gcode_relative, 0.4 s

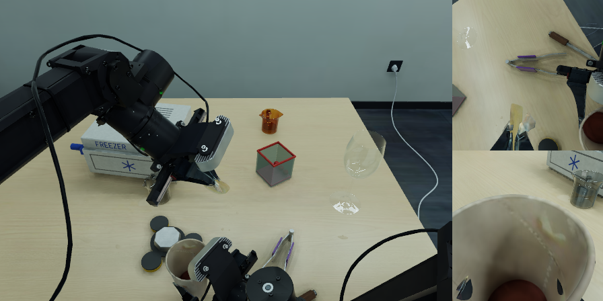R 246 87 78, 58 76 -28, 79 -61 0, 63. L 318 49 241, -3 -67 -75, -88 37 -30, 5. Camera -34 30 605, 76 0 -65, -1 -100 0

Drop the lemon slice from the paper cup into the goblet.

T1 G91 G1 X12.4 Y-107.2 Z19.1 A-0.1 B0.0 C-11.9 S56.8
T2 G91 G1 X44.9 Y-95.5 Z29.3 A-5.2 B-4.2 C17.5 S0.0
